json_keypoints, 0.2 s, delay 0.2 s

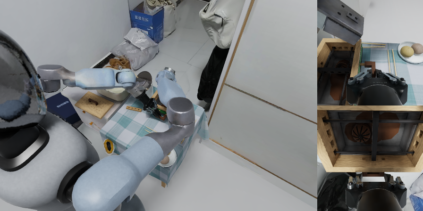R 759 -36 69, 54 3 -84, -6 100 0, 61. L 539 -49 71, 4 -66 -75, -100 -6 0, 11. Camera -26 -387 1001, 53 33 -78, 52 -86 0
{"right": {"points": [693.9, -40.6, 169.2, 761.8, -77.2, 68.6, 756.8, 4.2, 68.6]}, "left": {"points": [534.5, 30.9, 160.7, 523.7, -49.8, 71.1, 555.1, -47.9, 71.1]}}

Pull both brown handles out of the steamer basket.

{"right": {"points": [705.9, -40.0, 170.6, 772.9, -56.6, 70.4, 770.4, -15.9, 70.3]}, "left": {"points": [523.1, 29.3, 162.5, 517.8, -51.2, 73.1, 537.7, -50.0, 73.1]}}
